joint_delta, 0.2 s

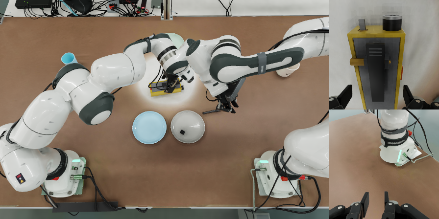R joints -28 48 92 -121 -31 69 -150, 222 -282 241, -38 -60 -71, -85 53 0, 30. L joints -55 55 2 -69 8 104 24, 439 29 48, -6 36 -93, -99 -16 0, 88. Camera -91 17 1055, 35 1 -94, 0 -100 -1

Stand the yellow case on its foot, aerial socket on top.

R500500500500500500500499 L501497501474500522495501
